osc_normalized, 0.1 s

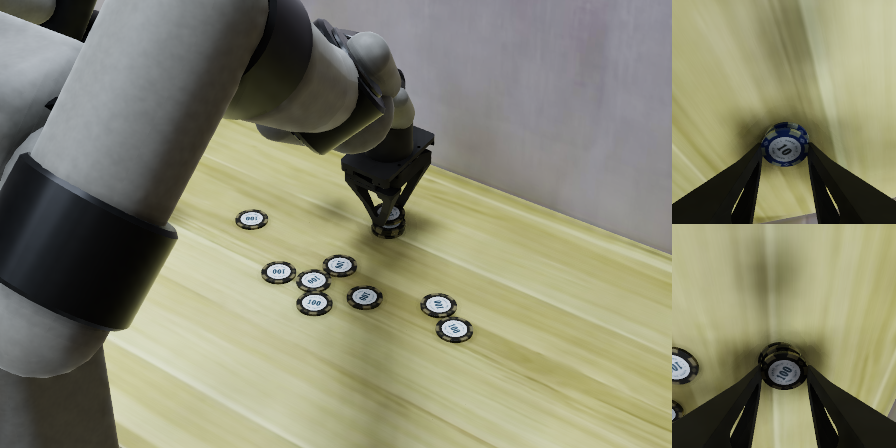R 569 46 31, 11 4 -99, 99 0 11, 39. L 463 363 20, 0 0 -100, -94 34 0, 39. Camera -343 -554 768, 66 49 -57, 60 -80 0

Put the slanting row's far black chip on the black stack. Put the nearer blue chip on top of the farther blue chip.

[0.001, -0.002, -0.002, -0.003, 0.001, 0.007, -0.46, -0.002, 0.000, -0.011, 0.000, 0.000, 0.000, -0.46]
